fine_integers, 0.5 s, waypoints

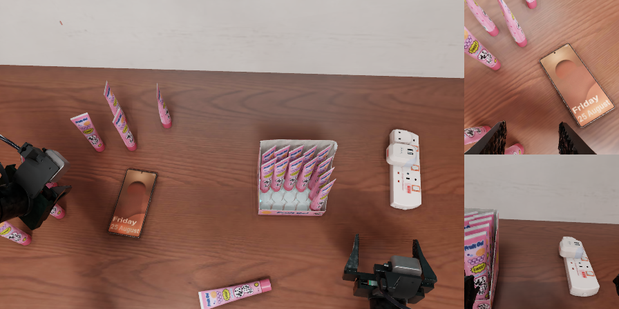R 242 -267 196, 99 -12 -6, -11 -98 15, 96. L 331 335 207, 57 -32 -76, -62 -77 -14, 33. Camera 75 -4 878, 44 2 -90, 4 -100 0
24205,-26736,19589,21631,317,20131,9560,33058,33478,20706,26613,-10134,10507,3330

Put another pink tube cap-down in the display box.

24206,-26719,19623,21626,319,20150,9560,32405,39510,21222,26942,-10023,11174,3414
